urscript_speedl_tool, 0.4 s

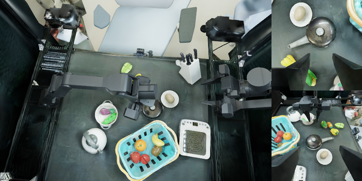R 266 627 193, -81 58 7, 9 -1 100, 69. L 26 763 196, 29 96 5, -31 14 -94, 41. Camera 928, 0 95 31, 100 0 0

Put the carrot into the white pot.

speedl(in_tool([0.000, 0.000, 0.000, 0.00, 0.00, 0.00]), a=5) # right
rq_move(50) # right
speedl(in_tool([-0.205, -0.207, 0.073, -0.27, -0.54, -1.12]), a=5) # left
rq_move(110) # left
